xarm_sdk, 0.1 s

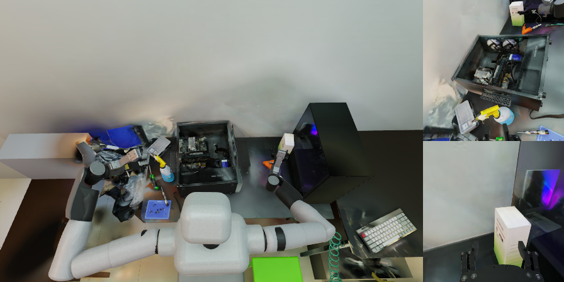R 543 -440 168, 90 -39 -18, -39 -92 2, 70. L 373 319 366, 50 -52 -69, -85 -42 -31, 23. Camera -120 5 1346, 53 -1 -85, -2 -100 0
right.set_servo_cartesian([542.8, -440.3, 167.7, 172.4, -79.5, -15.8])
right.set_gripper_position(843)
left.set_servo_cartesian([372.7, 319.5, 366.3, -155.9, -41.0, -80.2])
left.set_gripper_position(280)

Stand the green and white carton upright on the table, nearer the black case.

right.set_servo_cartesian([543.5, -458.7, 162.7, 176.0, -79.7, -21.8])
right.set_gripper_position(850)
left.set_servo_cartesian([372.8, 319.4, 366.4, -156.0, -41.0, -80.0])
left.set_gripper_position(284)
